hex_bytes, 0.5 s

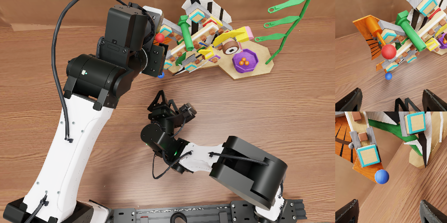R -8 760 325, 3 17 98, 53 83 -16, 59. L -42 507 346, 25 69 69, 94 -1 -33, 60. Camera 888, 0 94 34, 100 0 0

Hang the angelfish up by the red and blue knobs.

7F98007F580E7F28065CE8008057FC7F38048015DF
